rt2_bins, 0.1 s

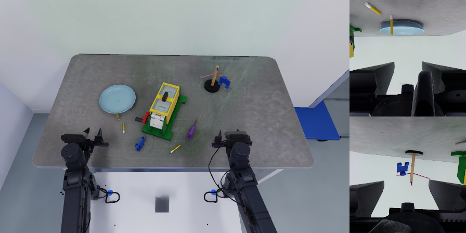R 241 -306 122, 95 -5 -31, 2 99 -10, 74. L 243 304 138, 97 -7 -25, 7 100 0, 48. Camera -166 -34 928, 52 -2 -85, -1 -100 2

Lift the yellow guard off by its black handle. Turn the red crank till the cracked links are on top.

0 132 136 131 133 133 125 129 129 124 129 131 129 114 124
